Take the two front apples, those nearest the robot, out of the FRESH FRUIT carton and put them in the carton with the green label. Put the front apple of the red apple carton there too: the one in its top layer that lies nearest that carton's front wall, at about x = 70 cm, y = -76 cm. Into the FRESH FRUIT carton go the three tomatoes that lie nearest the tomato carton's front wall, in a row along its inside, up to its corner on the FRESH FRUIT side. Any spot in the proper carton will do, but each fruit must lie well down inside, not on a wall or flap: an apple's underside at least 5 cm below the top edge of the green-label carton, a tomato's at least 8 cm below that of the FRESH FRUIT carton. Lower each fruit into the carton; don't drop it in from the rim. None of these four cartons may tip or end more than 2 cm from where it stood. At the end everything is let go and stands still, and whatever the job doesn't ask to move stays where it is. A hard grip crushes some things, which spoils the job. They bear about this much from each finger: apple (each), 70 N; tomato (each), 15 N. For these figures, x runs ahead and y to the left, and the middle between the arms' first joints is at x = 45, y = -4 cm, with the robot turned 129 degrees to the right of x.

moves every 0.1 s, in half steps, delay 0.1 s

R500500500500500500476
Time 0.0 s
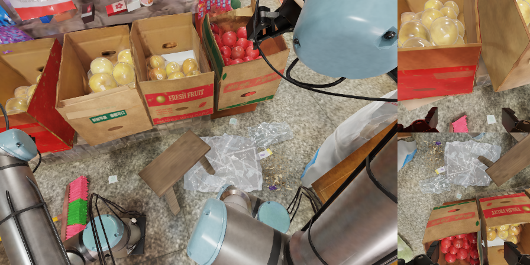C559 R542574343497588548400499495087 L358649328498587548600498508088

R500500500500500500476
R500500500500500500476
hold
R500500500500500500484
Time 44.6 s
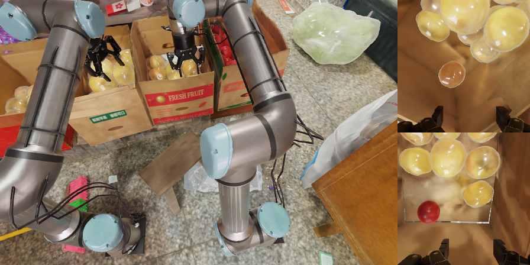C559 R492649404509599485597495525064 L427636391533594494548489587075

R534458506507496497500 L531470517495474513500
R534460506505496497500 L535476516495472513500
R536460504 L537480517493470513500
R536460504504498499500 L539484517493468513500
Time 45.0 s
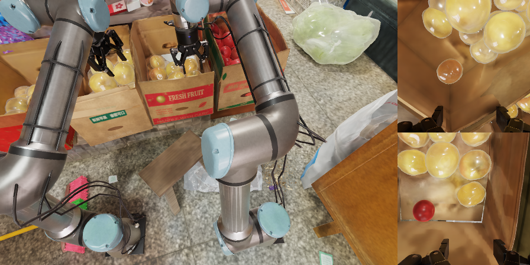C559 R495645404510599488596493526064 L430632393529596495539493592075

R536462504504498499500 L541488518491466512500
R538462505504498499500 L543492518491466512500
R538462505505496497500 L543494516491466512500
R540464505505496497500 L545500517491466512500
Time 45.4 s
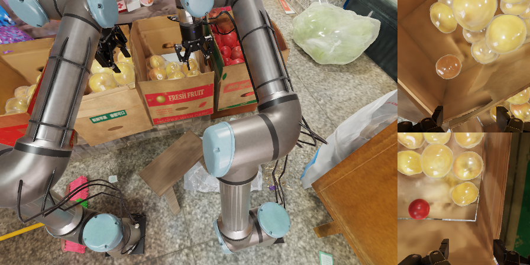C559 R500641405511599489596493527064 L435630395525597496526497597075

R540466505503496497500 L545502517491468512500
R540466505 L545506517491468512500
R540466505502496499500 L545506517491468512500
R542468506 L545508517491468510500
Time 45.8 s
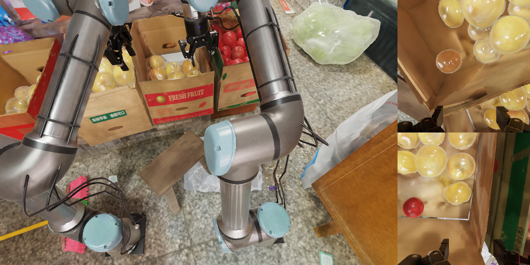C559 R504637406512599490595491529064 L440630397520598496512502599075

R542472506502496499500 L543510516491470510500
R544472506 L543512516491470510500
R544472506503496497500 L543514516493472511500
R546474507 L543516516494472509500
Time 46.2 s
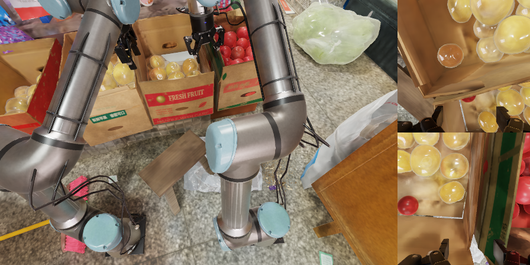C559 R509634407513599491595490530064 L446631399517598495499506600075

R546476507 L543518516494474509500
R546478505 L543520516494474509500
R546478505502498499500 L543522516494474507500
R546480505 L541522516494476507500
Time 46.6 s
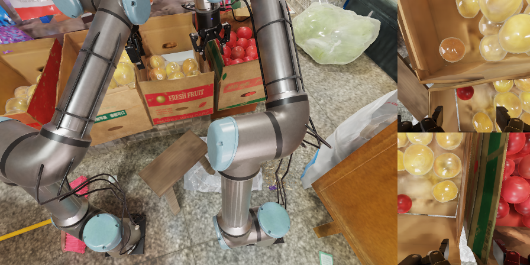C559 R515632408514599492594489531064 L451633401514599494488508599075

R548482505500496498500 L541524516494476507500
R548486505 L541526518494478507500
R550488506 L541526518495480505500
R550490506 L539528517495480505500
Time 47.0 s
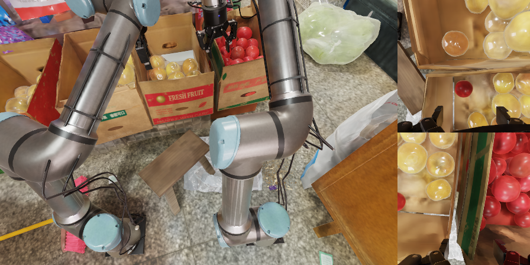C559 R520630408515599492594488532064 L456635402511599493478510597075

R550490507500496500500 L539528517495480505500
R550492506 L539528517495480505500
R550494507 L540528515495482505500
R550498507499496498500 L538530515497482505500
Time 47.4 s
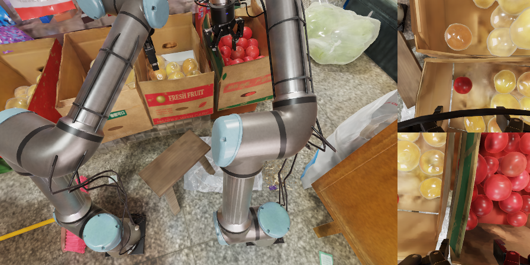C559 R526629409515599492594488533064 L460638404510599492470511595075

R547502509 L538530515497484503500
R547506509499496498500 L538532515497484503500
R547510509 L535534516497486503500
R547512509499496498500 L535536516497486503500
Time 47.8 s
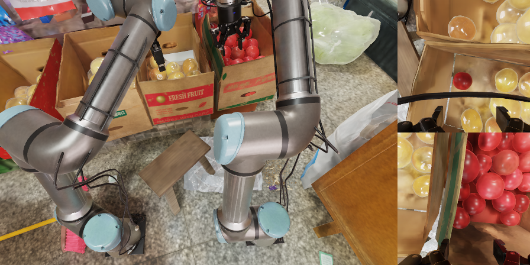C559 R532629410516598491593488535064 L465641406509599491463512592075

R547512509499496498500 L535536516497486503500
R547512509497496497500 L536536514497486503500
R547512509497496497500 L536536514497486503500
R545514510497496497500 L536536514497486503500
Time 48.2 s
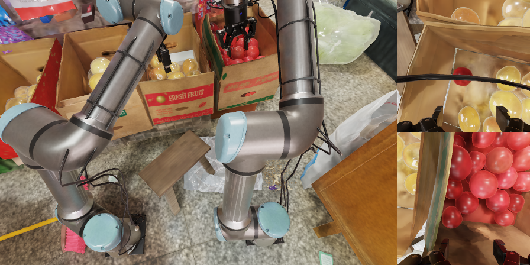C559 R538631412517598490592488536064 L469645408508599491457512590075

R542518512497496497500 L534538514498486501500
R542522512499496498500 L534538514498488501500
R540524512499494498500 L534538514498488501500
R540526512499494496500 L534538514498488501500
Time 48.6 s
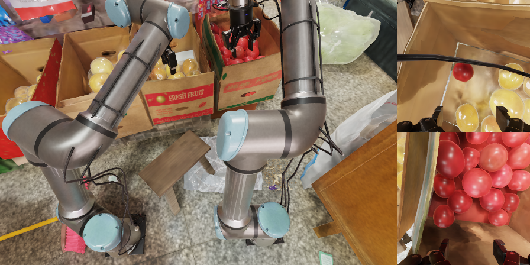C559 R543633413518598489592487538064 L473649409508599490452512587075

R540526512497494495500 L534538514498488501500
R540526512497496495500 L534538514498488501500
R538526511497496497500 L534538514498488501500
R538528511497496497500 L534538514498488501500
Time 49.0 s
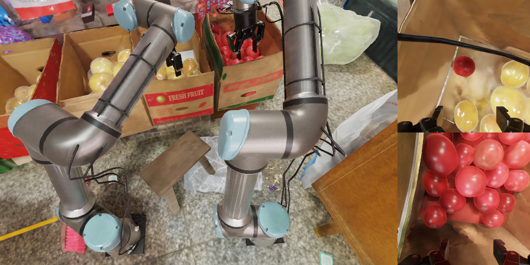C559 R548637414520597488590486540064 L476653411508599490448513584075

R536530513497496497500 L534540514498488501500
R534532512497496495500 L534540514498488501500
R534534512497496495500 L534540514498488501500
R532534512497494495500 L534540514498488501500
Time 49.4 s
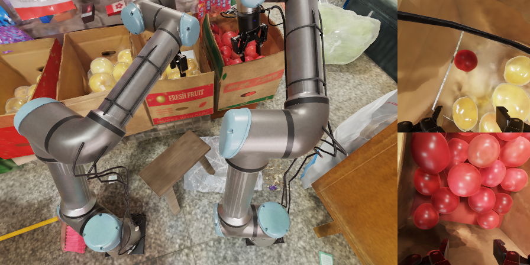C559 R552640416522597487590486542064 L480657413508599490443513581075

R532534512497494495500 L534538514498490501500
R532534512499494498500 L534538514498490501500
R532532512499496498500 L534538514498490501500
R532532512499496498500 L532538514498490501500
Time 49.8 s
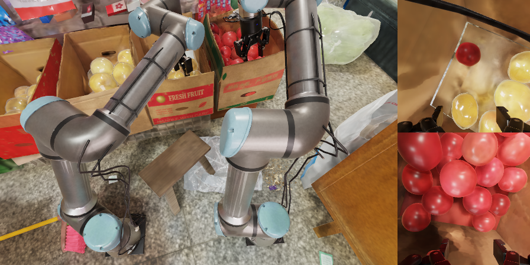C559 R556645417524596486588485544064 L484661414508599490440513579075

R530532511499496496500 L530536513498490501500
R528530511497496495500 L528534511498490501500
R524528510 L526532510498490501500
R522524509 L524530510498492501500
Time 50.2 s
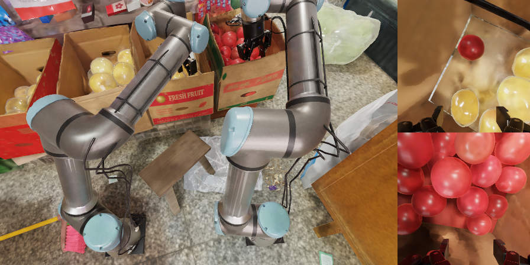C559 R559649419525596486587484546064 L488665416508599489436513576075

R521524509499496498500 L522528509498492501500
R519522508 L521526509498492501500
R517520508 L519522506498494501500
R515518508499498498500 L517520506
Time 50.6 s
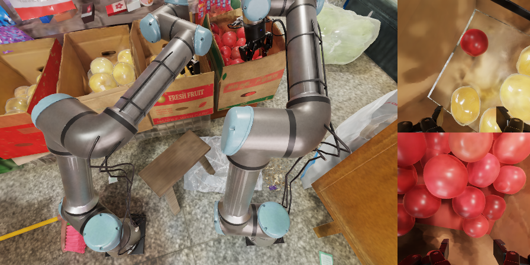C559 R562651420526595485587483547064 L490668417508599489434514574075

R513516505 L515518506500496502500
R511516505 L515516506
R511514505499498498500 L513514505500496500500
R509514504 L511514505
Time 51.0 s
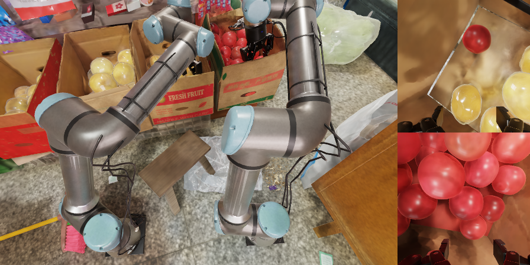C559 R564653420527595485586483548064 L492670417508599489432514572075

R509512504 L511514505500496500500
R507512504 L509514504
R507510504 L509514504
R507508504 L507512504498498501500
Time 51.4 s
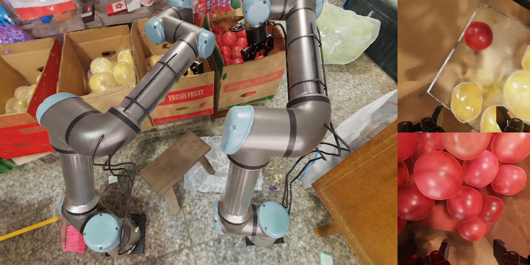C559 R565655421528595485586483548064 L493670418508599489431513571075

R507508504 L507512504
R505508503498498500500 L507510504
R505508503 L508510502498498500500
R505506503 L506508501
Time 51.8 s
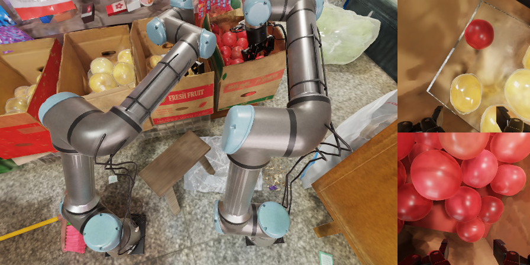C559 R565656421528595485586483549064 L494672418508599488431514571075

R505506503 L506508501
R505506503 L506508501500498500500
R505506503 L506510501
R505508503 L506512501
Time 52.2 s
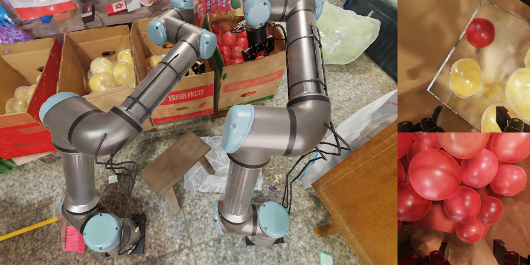C559 R566656421528595484585483549064 L494672418508599488430514570075

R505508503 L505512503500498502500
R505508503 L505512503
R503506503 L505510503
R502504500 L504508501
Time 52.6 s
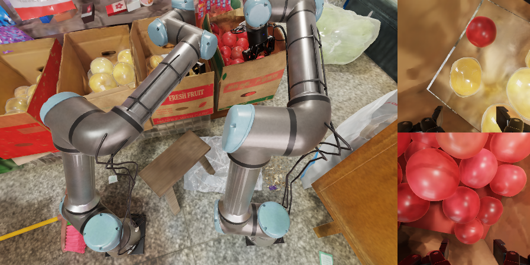C559 R566657422528595484585483549064 L495673419508599488430514570075

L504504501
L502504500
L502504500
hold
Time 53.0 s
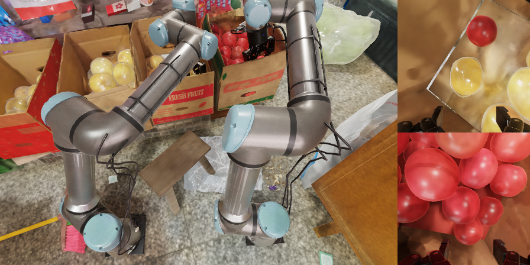C559 R567657422528595484585483549064 L495673419507599488429513570075

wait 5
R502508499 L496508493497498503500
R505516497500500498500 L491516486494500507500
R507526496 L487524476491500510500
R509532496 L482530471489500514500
